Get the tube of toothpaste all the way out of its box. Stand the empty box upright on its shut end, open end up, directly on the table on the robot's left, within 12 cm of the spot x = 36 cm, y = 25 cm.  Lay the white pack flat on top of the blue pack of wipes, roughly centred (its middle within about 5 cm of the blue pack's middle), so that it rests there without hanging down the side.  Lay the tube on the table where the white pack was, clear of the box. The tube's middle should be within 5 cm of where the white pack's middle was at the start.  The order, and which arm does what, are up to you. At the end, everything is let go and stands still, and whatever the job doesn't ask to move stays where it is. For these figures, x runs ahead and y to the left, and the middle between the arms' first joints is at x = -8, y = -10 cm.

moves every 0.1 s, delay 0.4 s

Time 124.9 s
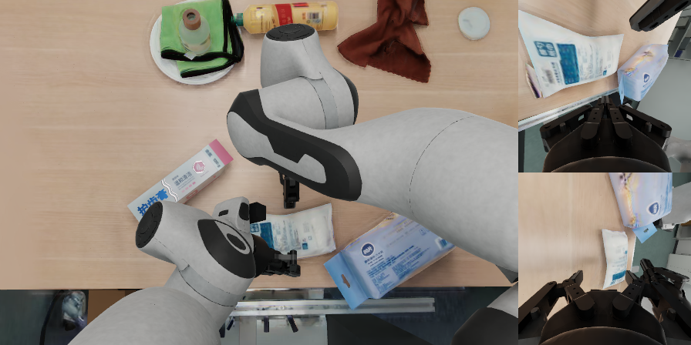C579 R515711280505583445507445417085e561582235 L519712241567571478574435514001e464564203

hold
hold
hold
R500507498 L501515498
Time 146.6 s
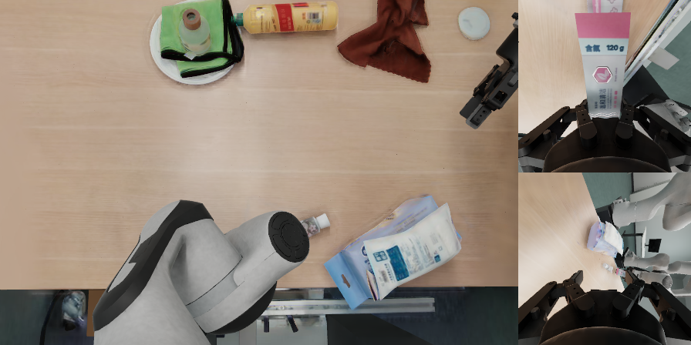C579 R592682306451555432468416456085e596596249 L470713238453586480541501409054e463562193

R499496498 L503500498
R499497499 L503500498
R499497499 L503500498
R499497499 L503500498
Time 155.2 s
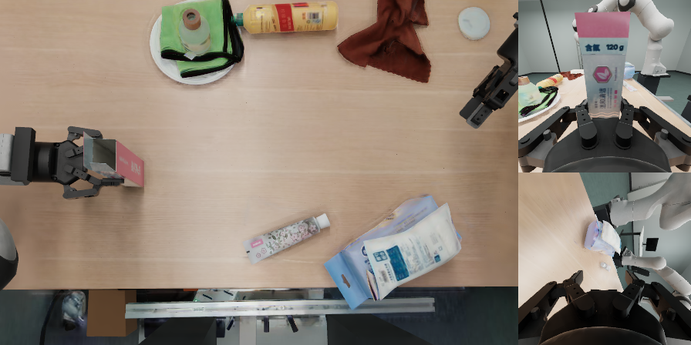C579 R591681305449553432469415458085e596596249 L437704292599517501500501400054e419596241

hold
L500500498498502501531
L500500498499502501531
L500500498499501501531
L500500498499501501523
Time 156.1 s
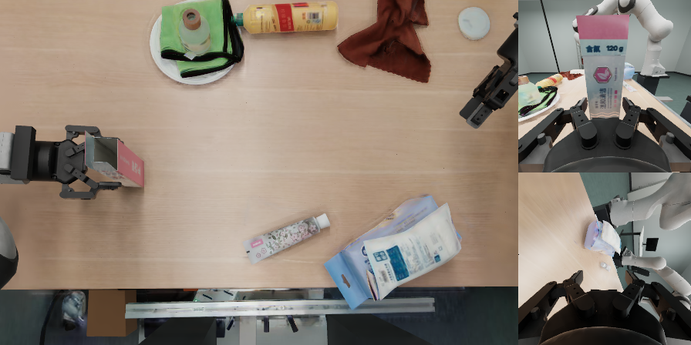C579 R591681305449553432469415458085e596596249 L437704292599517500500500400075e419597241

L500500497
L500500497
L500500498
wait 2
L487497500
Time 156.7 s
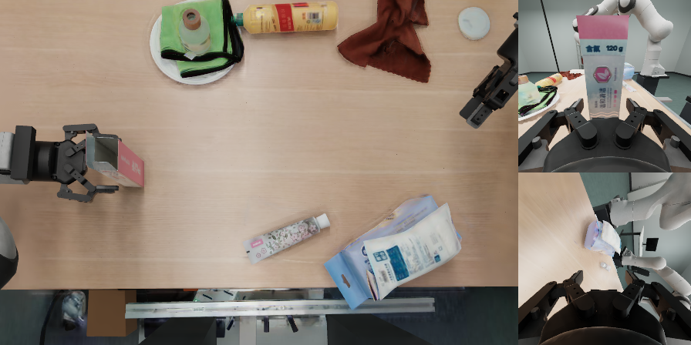C579 R591681305449553432469415458085e596596249 L437704292599517500500500400085e419597241

L474494501
L462489501
L458487501
L461488501
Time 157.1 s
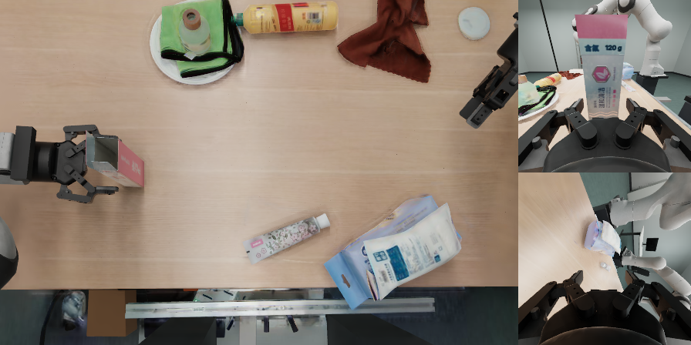C579 R591681305449553432469415458085e596596249 L437704291599517499499499400085e418597241

L468491502
L481496502
L480493502
L475489502
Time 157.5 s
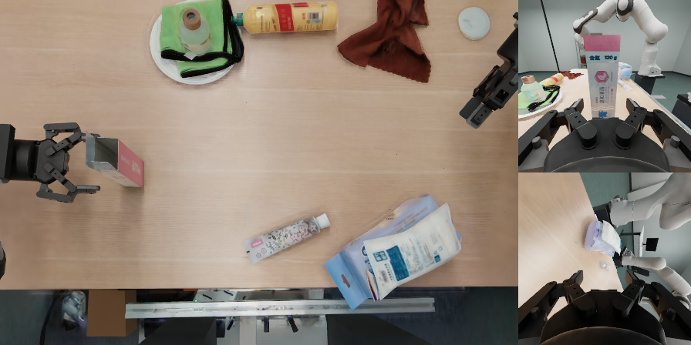C579 R591681305449553432469415458085e596596249 L428701291598518499499500400085e416597239

L478491502
L483495502
L491499501
L497502500
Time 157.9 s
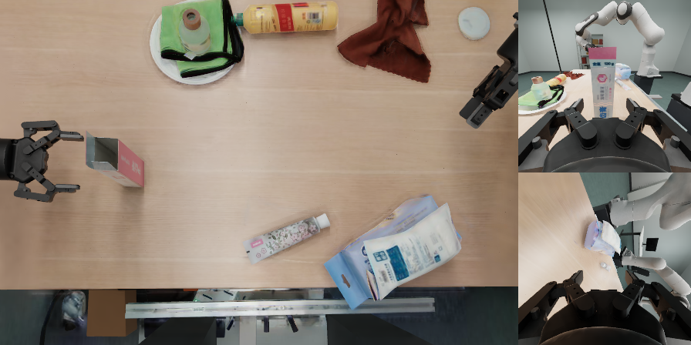C579 R591681305449553432469415458085e596596249 L420697291598518499499500400085e413598238

L499503500
L499503500
L499503501
L499502501
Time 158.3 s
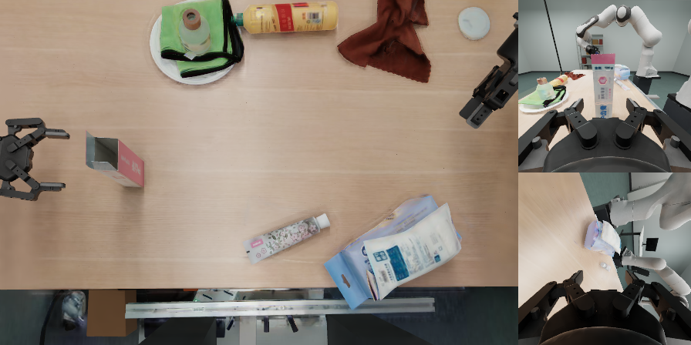C579 R591681305449552432469415458085e596596249 L416695292598518499500500400085e411598237

L499502501
L499502501
L499502501
L499502501
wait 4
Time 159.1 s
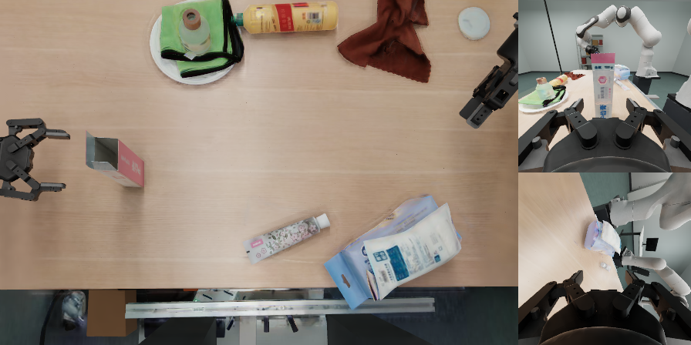C579 R591681305449552432469415458085e596596249 L416695292598518499499499400085e411599237

hold
hold
hold
hold
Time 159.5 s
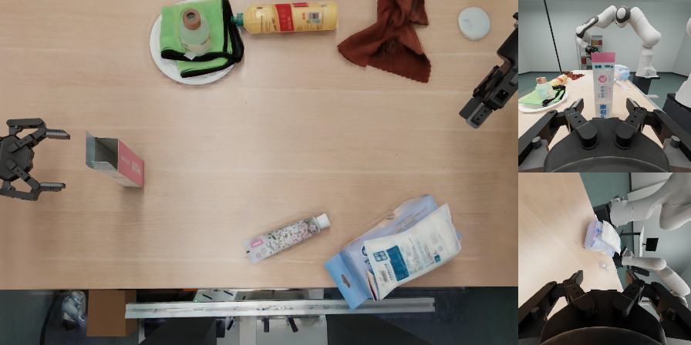C579 R591681305449552432469415458085e596596249 L415696292599517499499499400085e411599238

hold
hold
hold
hold
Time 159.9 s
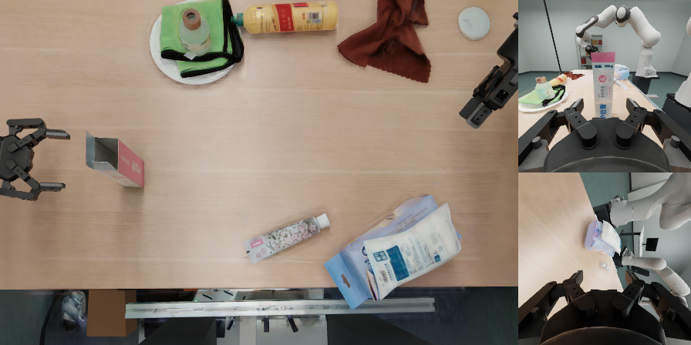C579 R591681305449552432469415458085e596596249 L415696292598517498499499400085e411600238

hold
hold
hold
hold
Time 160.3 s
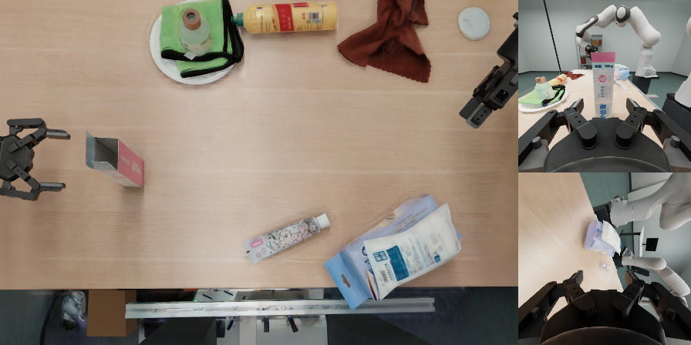C579 R591681305449552432469415458085e596596249 L415696292598518498499499400085e411600238

hold
hold
hold
hold
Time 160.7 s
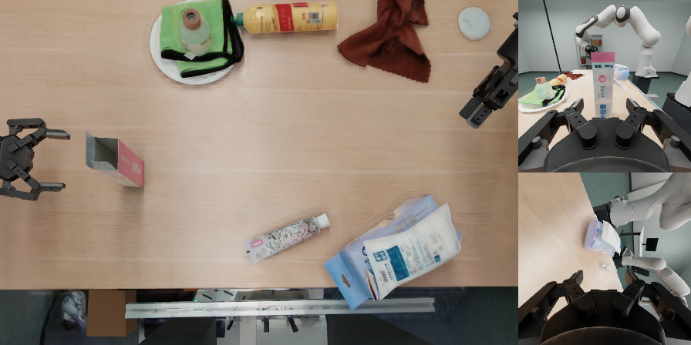C579 R591681305449552432469415458085e596596249 L415696292598518498498499400085e411600238

hold
hold
hold
hold
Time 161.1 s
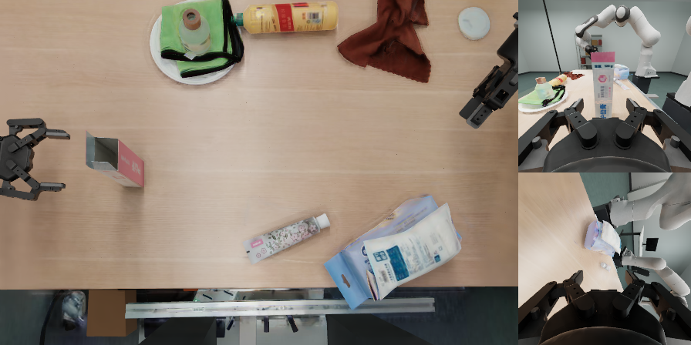C579 R591681305449552432469415458085e596596249 L415696292598518498498499400085e411600238

done
